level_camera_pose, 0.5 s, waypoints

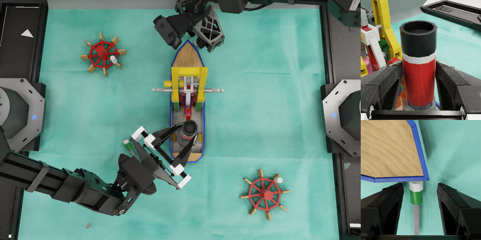R 42 665 361, -4 100 -2, -59 -1 81, 33. L 10 550 75, 72 2 70, 70 0 -72, 32. Camera 687, -1 98 19, 100 1 0
R511666340496600498441499581033 L503638269572502570570500428032

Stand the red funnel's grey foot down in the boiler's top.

R511668340497600497441501581032 L503641269572500570570500428018
